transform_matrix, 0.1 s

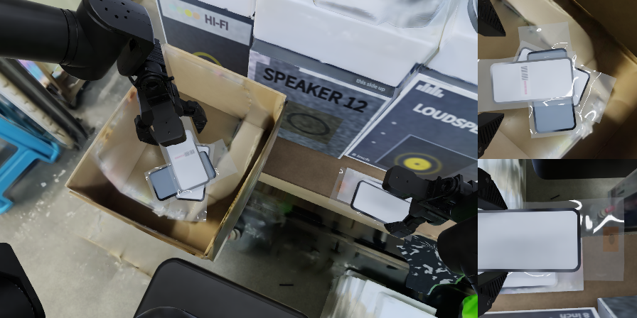R 462 -277 89, 1 10 -99, 100 -3 1, 78. L 398 273 195, 0 -9 -100, -64 77 -7, 94. Camera 164 16 913, 31 13 -94, 40 -92 0
right matrix: 0.024 1.000 0.011 0.462 0.994 -0.025 0.102 -0.277 0.102 0.009 -0.995 0.089; gripper: 0.078
left matrix: -0.772 -0.636 0.003 0.398 -0.634 0.769 -0.087 0.273 0.053 -0.069 -0.996 0.195; gripper: 0.094

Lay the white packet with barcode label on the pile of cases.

right matrix: 0.015 1.000 0.004 0.468 0.998 -0.016 0.059 -0.289 0.059 0.003 -0.998 0.077; gripper: 0.062
left matrix: -0.738 -0.675 -0.002 0.395 -0.675 0.737 -0.044 0.274 0.031 -0.031 -0.999 0.179
